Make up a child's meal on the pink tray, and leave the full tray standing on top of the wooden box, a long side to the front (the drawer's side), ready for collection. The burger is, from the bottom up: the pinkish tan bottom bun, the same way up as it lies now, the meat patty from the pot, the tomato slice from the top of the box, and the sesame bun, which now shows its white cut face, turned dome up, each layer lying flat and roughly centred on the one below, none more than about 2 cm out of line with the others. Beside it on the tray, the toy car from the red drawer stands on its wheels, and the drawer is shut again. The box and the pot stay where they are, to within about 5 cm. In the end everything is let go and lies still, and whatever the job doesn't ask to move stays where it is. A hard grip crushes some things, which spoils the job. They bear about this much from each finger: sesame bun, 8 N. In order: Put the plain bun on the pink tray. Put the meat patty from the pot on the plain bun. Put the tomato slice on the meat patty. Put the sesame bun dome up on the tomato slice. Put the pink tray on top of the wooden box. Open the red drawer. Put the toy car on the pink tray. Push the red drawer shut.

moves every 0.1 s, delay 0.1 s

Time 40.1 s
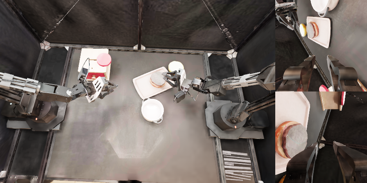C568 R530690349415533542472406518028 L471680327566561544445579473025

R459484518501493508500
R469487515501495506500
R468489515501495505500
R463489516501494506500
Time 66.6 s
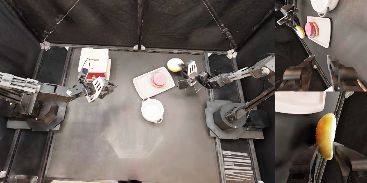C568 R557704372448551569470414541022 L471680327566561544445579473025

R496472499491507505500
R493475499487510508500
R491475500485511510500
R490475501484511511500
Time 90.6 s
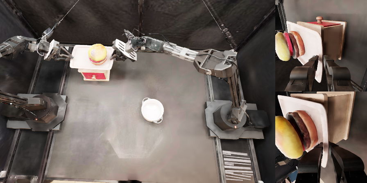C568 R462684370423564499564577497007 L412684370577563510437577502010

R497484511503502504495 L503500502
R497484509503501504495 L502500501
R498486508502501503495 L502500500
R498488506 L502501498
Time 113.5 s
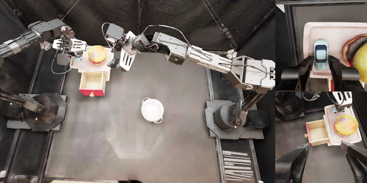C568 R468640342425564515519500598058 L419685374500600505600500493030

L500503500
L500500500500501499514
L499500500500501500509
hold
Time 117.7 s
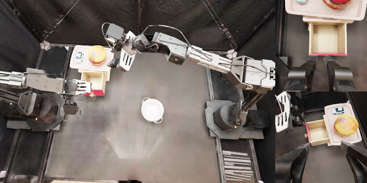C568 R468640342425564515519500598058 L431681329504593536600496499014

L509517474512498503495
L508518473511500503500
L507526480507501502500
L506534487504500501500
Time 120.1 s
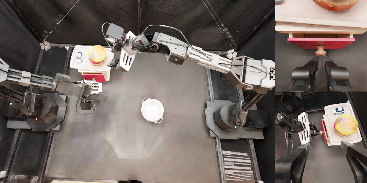C568 R468640342425564515519500598058 L437704344502587550600498499006

L498502510
L497503511
L498503509
L498503505
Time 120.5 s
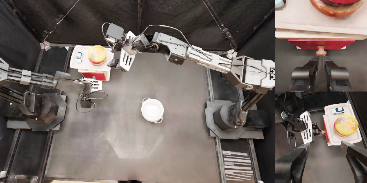C568 R468640342425564515519500598058 L437704347502586550600498499006

L498503502
L498503502
L498503502
L498503502
L498502501
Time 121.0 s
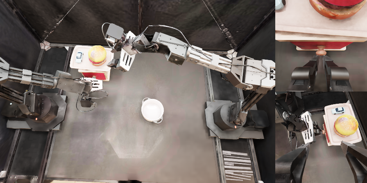C568 R468640342425564515519500598058 L437704348502586550600498499006

L498502500
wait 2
L499501503
L499501506
L498501505
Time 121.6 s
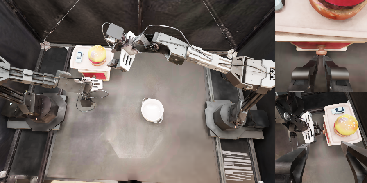C568 R468640342425564515519500598058 L437705348502586550600499499006

L498500504
L499499502
hold
hold
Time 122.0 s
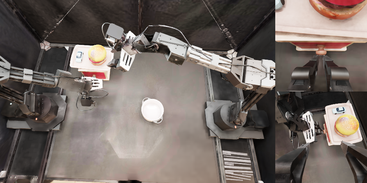C568 R468640342425564515519500598058 L437705349502587550600499499007

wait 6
L500499503
L500500506
L501500505
L502500503
L503500500
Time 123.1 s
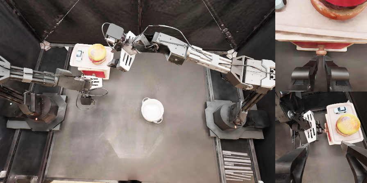C568 R468640342425564515519500598058 L436705351501586550600499499007

L503500500
L503500500
L502500500
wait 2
L501499493
L500497487
L500491479
L502485473
L502481475500501499513
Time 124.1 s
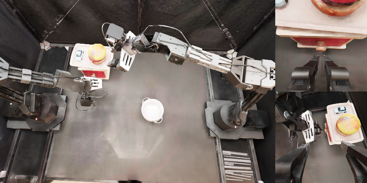C568 R468640342425564515519500598058 L436703348500586550600500499007

L502479479500500499513
L501478481500500499517
L502478482500500499511
L501478482500501499516
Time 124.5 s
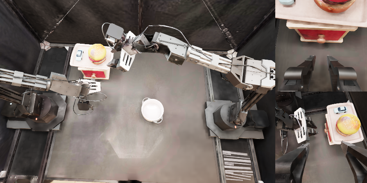C568 R468640342425564515519500598058 L436696341500586551600499500026

L501478482500501500511
L502478481499501500516
L501478481499501500511
L501478482499501499516
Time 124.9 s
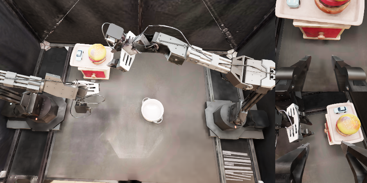C568 R468640342425564515519500598058 L436689336500586551600500500045

L502478482500501499511
L502485487500501499506
L501493492
L501498495
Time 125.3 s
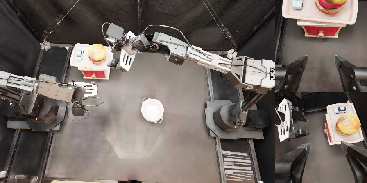C568 R468640342425564515519500598058 L436683332501586551600499500058

L501499496
L501499496
L501499496
L501499497
L501499498
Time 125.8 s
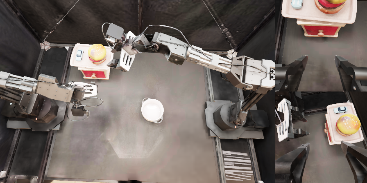C568 R468640342425564515519500598058 L436682332501586551600499499058

L500499499
hold
hold
hold
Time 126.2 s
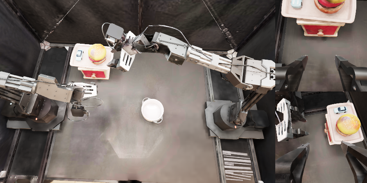C568 R468640342425564515519500598058 L436682331502586550600499499058

hold
hold
hold
hold
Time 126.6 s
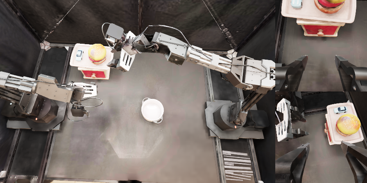C568 R468640342425564515519500598058 L436682331502586550600498499058

hold
hold
hold
hold
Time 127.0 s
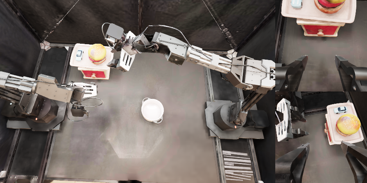C568 R468640342425564515519500598058 L436682331502586550600498499058

done
